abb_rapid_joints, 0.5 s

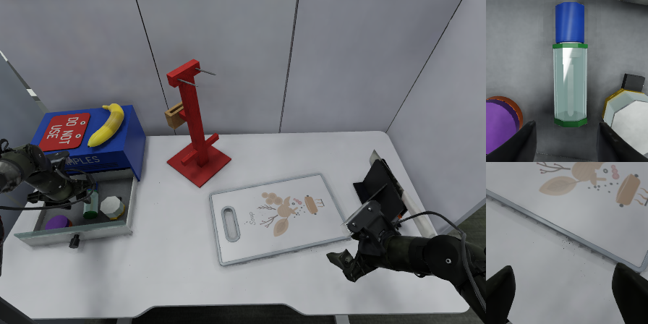R joints 6 56 -29 28 44 -53, 206 -212 150, 41 38 -83, 66 -75 -1, 69. L joints 23 104 -70 -3 50 8, 351 440 89, 16 5 -99, 29 -96 0, 44. Camera -11 -10 699, 63 2 -78, 1 -100 -2
T_ROB_R: MoveAbsJ [5.8,55.8,-29.1,28.0,43.7,-52.9], vmax, fine, tool0;
T_ROB_R: g_MoveTo 69.0;
T_ROB_L: MoveAbsJ [23.4,103.7,-69.9,-3.2,49.8,7.8], vmax, fine, tool0;
T_ROB_L: g_MoveTo 43.8;

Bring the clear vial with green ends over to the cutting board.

T_ROB_R: g_MoveTo 70.3;
T_ROB_L: MoveAbsJ [22.6,109.4,-69.5,-3.1,43.7,6.7], vmax, fine, tool0;
T_ROB_L: g_MoveTo 43.9;
